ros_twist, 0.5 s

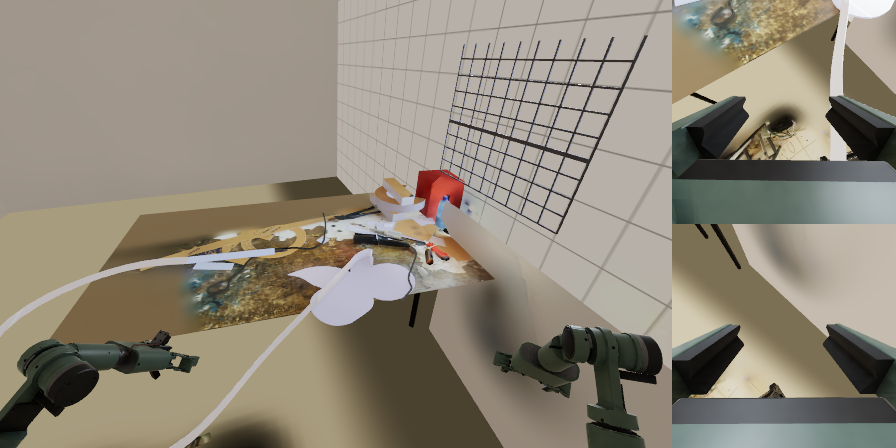R 536 -478 144, 39 -26 -89, -55 -84 1, 75. L 586 394 160, 58 -20 -79, -34 -94 -1, 75. Base. Head 0 30. Camera 98 -1 839, 87 -1 -50, 0 -100 0

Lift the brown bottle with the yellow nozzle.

right_twist: {linear: {x: 0.000, y: 0.000, z: 0.000}, angular: {x: 0.00, y: 0.00, z: 0.00}}
right_gripper: {position: 0.075}
left_twist: {linear: {x: 0.000, y: 0.000, z: 0.000}, angular: {x: 0.00, y: 0.00, z: 0.00}}
left_gripper: {position: 0.075}
cmd_vel: {linear: {x: 0.043, y: -0.026}, angular: {z: 0.034}}
head: {pan: 0.00, tilt: 0.00}
